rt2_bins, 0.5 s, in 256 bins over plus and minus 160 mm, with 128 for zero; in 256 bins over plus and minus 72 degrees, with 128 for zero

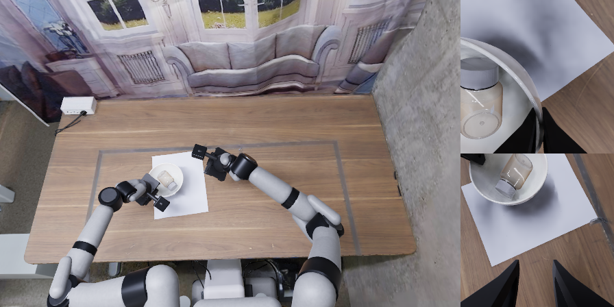R 495 79 192, 19 54 -82, 95 -32 1, 30. L 451 294 86, 19 -16 -97, -74 63 -25, 5. Camera 37 5 1221, 45 -1 -89, -4 -100 -1

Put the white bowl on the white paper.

0 128 128 128 128 128 128 171 137 109 118 128 128 128 255
